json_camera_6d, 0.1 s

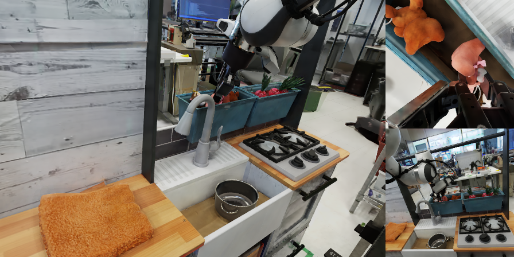R 73 -97 741, -33 70 64, -13 63 -76, 25. Camera 519, 13 -89 -44
{"arm": {"position": [0.073, -0.097, 0.741], "rotation": [0.933, 0.339, 0.120, -0.132, 0.633, -0.763], "gripper": 0.025}}

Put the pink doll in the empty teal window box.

{"arm": {"position": [0.071, -0.095, 0.753], "rotation": [0.938, 0.315, 0.144, -0.110, 0.666, -0.738], "gripper": 0.000}}
